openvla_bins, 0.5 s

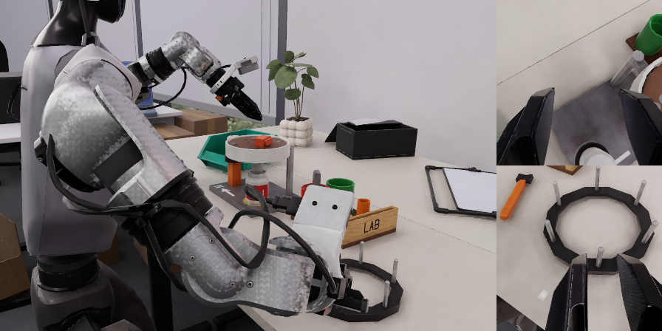R 97 130 486, 39 25 89, 89 13 -43, 21. L 19 -109 918, 72 68 17, 0 24 -97, 46. Camera 327, 0 -96 -29

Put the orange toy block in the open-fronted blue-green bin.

128 128 128 128 128 128 69 123 135 90 130 171 133 143
